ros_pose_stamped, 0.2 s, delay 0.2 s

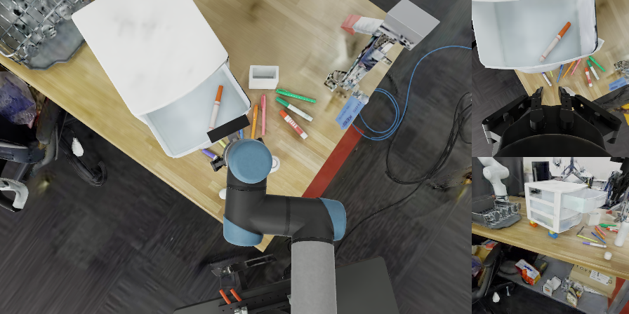R 542 -12 289, 16 7 -98, 21 -98 -3, 35. Camera 459 7 1217, 8 -2 -100, -24 -97 0
pose: {position: {x: 0.5417, y: -0.0115, z: 0.2887}, orientation: {x: -0.991, y: -0.105, z: -0.083, w: 0.026}}
gripper: {position: 0.0350}

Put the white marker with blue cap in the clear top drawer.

pose: {position: {x: 0.5090, y: -0.0107, z: 0.1581}, orientation: {x: -0.942, y: -0.317, z: -0.108, w: 0.037}}
gripper: {position: 0.0352}
